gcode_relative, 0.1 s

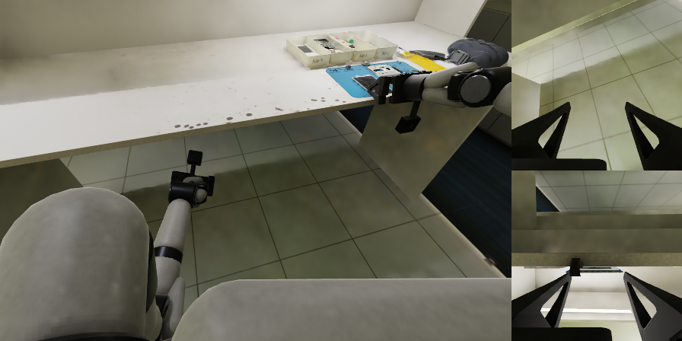R 661 -295 23, 88 22 -43, -24 97 0, 85. L 598 275 -290, 75 13 -64, -1 -98 -20, 89. Base. Camera 63 62 318, 69 0 -72, 0 -100 0

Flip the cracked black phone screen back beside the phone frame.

T1 G91 G1 X0.0 Y-0.7 Z-4.2 A-0.1 B0.2 C-0.1 S85.6
